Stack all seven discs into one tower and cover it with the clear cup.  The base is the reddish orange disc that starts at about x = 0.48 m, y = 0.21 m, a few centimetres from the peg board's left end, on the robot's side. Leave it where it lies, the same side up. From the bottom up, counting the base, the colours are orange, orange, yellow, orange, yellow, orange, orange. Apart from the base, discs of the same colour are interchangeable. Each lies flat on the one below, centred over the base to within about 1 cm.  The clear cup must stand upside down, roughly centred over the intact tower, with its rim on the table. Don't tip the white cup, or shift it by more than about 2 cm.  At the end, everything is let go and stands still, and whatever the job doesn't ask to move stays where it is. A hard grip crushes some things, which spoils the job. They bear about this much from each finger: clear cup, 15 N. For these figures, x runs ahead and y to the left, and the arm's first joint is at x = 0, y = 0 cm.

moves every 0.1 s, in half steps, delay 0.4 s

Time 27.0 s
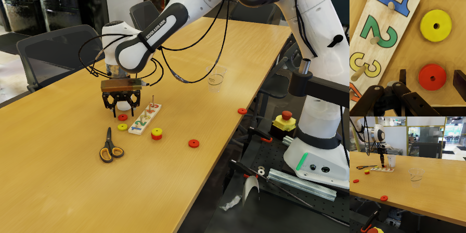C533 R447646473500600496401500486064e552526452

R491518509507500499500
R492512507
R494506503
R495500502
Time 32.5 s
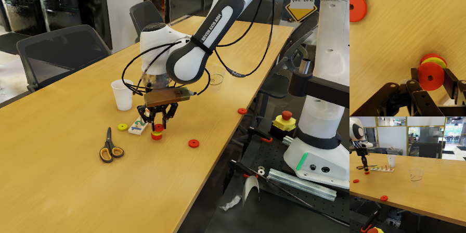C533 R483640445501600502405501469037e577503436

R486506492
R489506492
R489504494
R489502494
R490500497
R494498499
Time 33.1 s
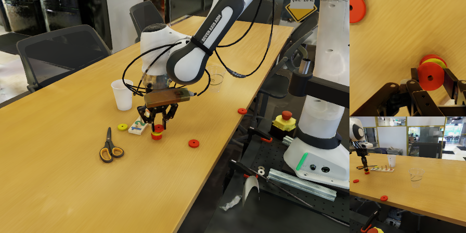C533 R483641445500600501405501469037e576503436

hold
hold
hold
R504500500
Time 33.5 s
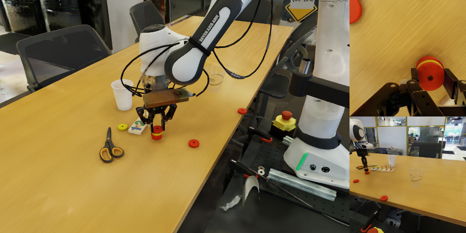C533 R482641444500600500405500468037e575504436

R504500500
R504500500
R504500500
R504500500
R504500500
R504500500
R504500500
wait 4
R500498500500500500518
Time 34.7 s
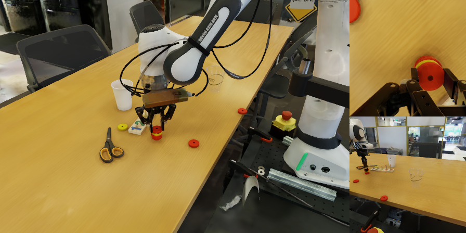C533 R481641444500600500405500468037e575504437

R500498500500500500518
R500498500500500500517
R500498500500500500508
hold
hold
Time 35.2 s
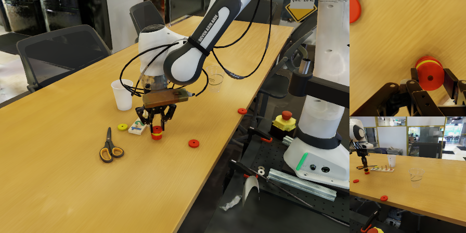C533 R481642444500600500405500468042e575504437

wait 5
R500488500
R500476500
R494460503500494500500
R487448507500486500500
R459448521502462501509
R434452532500442500509
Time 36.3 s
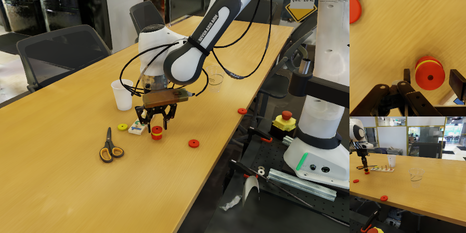C533 R482641444500600500405500468055e576504436

R417472539500422500506
R409494546500412500500
R404520546498406499500
R404538546501402498500
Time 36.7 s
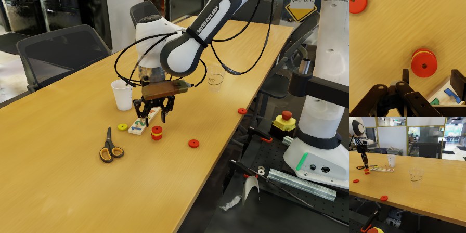C533 R479634445500600500409500458061e577503436

R403552545501400498500
R399560543501400498500
R403572540501412498500
R404580538500424500500
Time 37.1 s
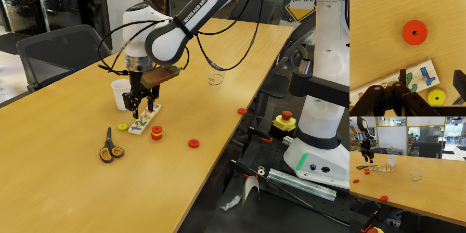C533 R468629450499600500436499423064e573506439

R424578531500450500500
R444572524500468500500
R464556519502484501500
R475542516502490501500
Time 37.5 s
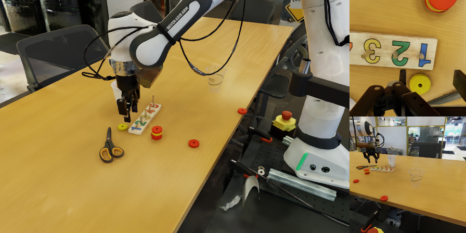C533 R457636454500600500479500402064e563513445

R479530514504494502500
R482524513503496504500
R484518512
R484516512
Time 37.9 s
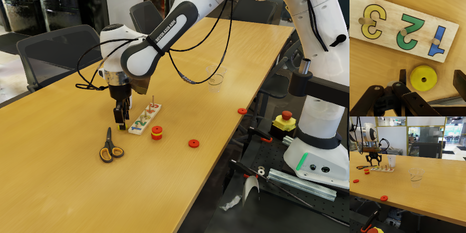C533 R451645456501600498496498400064e555521449

R484514512
R484514512504498505500
R484514512
R484514512
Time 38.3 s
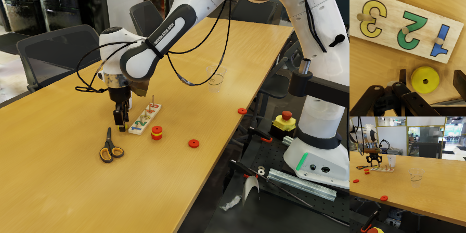C533 R450647456502600498497498400064e554523450

R485514510
R487510507
R492506502
R496502500
hold
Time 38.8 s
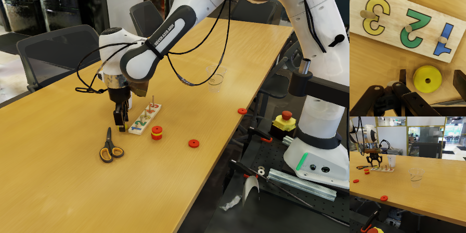C533 R450647457501600499498499400064e553523450

hold
hold
R504498502
R504498502
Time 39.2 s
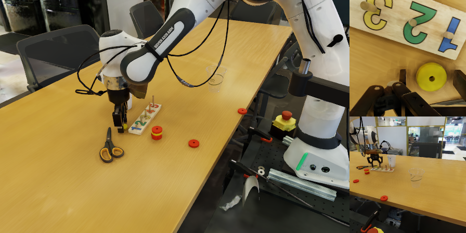C533 R448649458500600500498500400064e553525451

R504498502
R504498502
R504498502
R504498502
R504498502
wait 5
R503498499501500498462
R503498499501500498462
R503498499501500498466
R504500500501500498476
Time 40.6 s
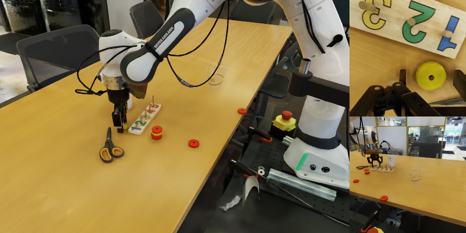C533 R448649458500600500497500400064e553525451

R504500500501500498486
R504500500501500498489
R504500500501500498489
R503500499501500498489
